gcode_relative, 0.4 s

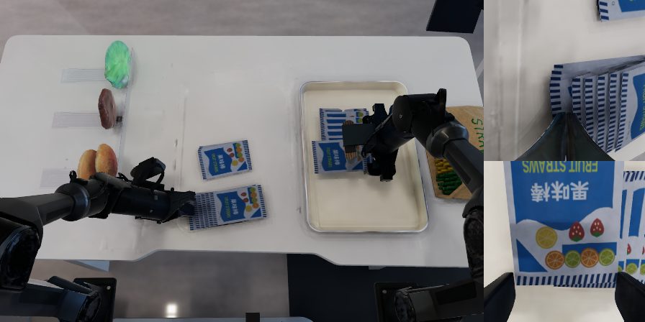R 304 -251 66, 8 8 -99, 100 2 8, 72. L 190 127 19, 9 -57 -81, 11 -81 58, 0. Camera -25 -1 857, 36 2 -93, 1 -100 -1

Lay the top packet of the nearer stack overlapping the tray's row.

T1 G91 G1 X7.4 Y-14.7 Z-17.1 A-0.2 B-0.4 C-0.3 S66.0
